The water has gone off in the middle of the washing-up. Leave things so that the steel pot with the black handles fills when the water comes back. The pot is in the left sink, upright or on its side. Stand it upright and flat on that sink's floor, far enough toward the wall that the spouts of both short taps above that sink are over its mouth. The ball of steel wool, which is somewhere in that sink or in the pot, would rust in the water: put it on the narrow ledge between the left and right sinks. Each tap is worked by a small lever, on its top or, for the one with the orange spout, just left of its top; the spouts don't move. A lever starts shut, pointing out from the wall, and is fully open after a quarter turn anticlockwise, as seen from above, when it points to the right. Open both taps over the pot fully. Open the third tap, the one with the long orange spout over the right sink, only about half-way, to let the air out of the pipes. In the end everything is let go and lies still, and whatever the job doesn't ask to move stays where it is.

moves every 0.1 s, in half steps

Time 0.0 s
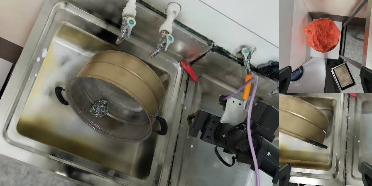C557 R643687314508587548599499484089 L470690346508589545599500483090

R484528500503504496500
R468556497505508495500
R448586494509512491500
R445586500516518486500
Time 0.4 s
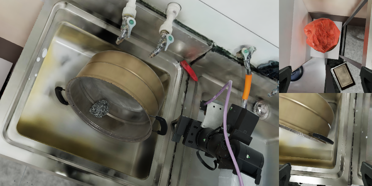C557 R637697312508589545599498485089 L470690346508589545599500483090

R462566508520522487500
R479544517522524489500
R482548524524526490500
R473566520522526489500
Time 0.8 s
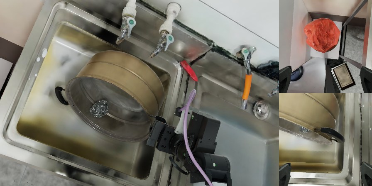C557 R627713311516586548598493480089 L470690346508589545599500483090

R469566517519522493500
R479550519521524495500
R482546526523524495500
R474558526523522495500
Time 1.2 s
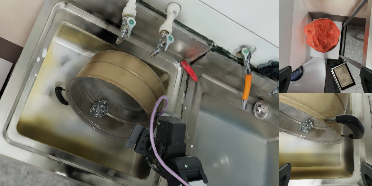C557 R621726311521584550596490475089 L470690346508589545599500483090

R474560524519520497500
R480554527519520497500
R480556535520520499500
R475568541520518499500
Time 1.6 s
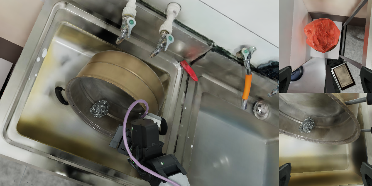C557 R616739312525582551595489471089 L470690346508589545599500483090

R477566541518516501500
R481552542518516501500
R480554553522516503500
R476570563522516503500
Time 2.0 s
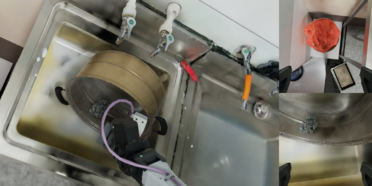C557 R612752317528581551593489466089 L470690346508589545599500483090

R480576562519514505500
R482562562519512505500
R485548573523512508500
R488552577523512506500
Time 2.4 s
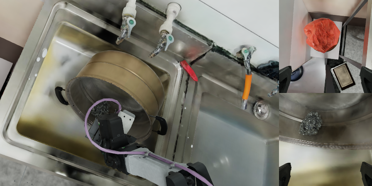C557 R610765321529581551592490463089 L470690346508589545599500483090

R491568596521514507500
R492580614523514510500
R495566611523514510500
R493550594521510509500
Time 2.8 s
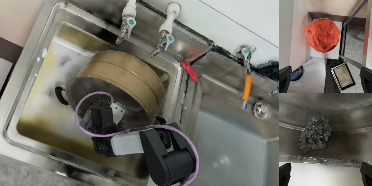C557 R610782335531580552590493457089 L470690346508589545599500483090

R492518564517506507500
R494502540513504506500
R497496518508502503500
R501500508
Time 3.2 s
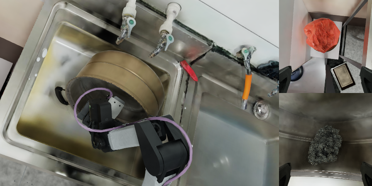C557 R608783340529578556590498456089 L470690346508589545599500483090

R503500507
R503502505
R503502505
hold
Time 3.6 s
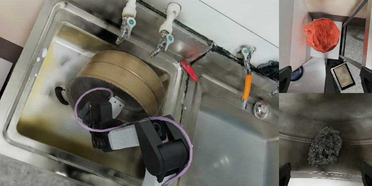C557 R609783341529577556589499455089 L470690346508589545599500483090

hold
hold
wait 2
R506518511
R512536524
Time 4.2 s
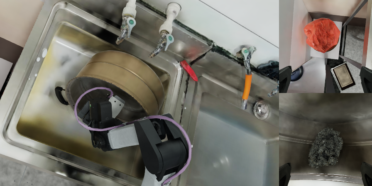C557 R609784342529577556589499455089 L470690346508589545599500483090

R517548535
R517550537
R511538536
R505530533504494501500
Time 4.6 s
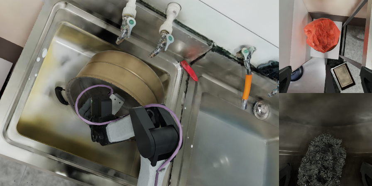C557 R613793347531578555588499452089 L470690346508589545599500483090

R501514522502494500500
R496504512502494498500
R495498505500494498495
R493498503500494498495
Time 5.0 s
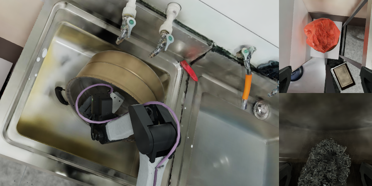C557 R613795349530577556588500453086 L470690346508589545599500483090

R496500501498496498492
R496500499498496500492
R496500499498496500492
R496502497498496500492
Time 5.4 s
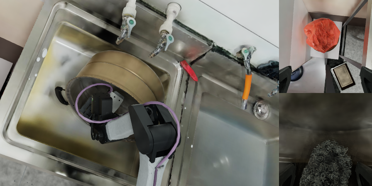C557 R613795349530577556589499454075 L470690346508589545599500483090

R496502497498498500492
R498500498500500500492
R500500498500500500492
R502500498500500500492
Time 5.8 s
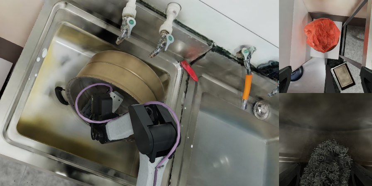C557 R613795349530577556589499454064 L470690346508589545599500483090

R502500498500500500492
R500500498500500500492
R500500498500500500492
R500500498500500500492
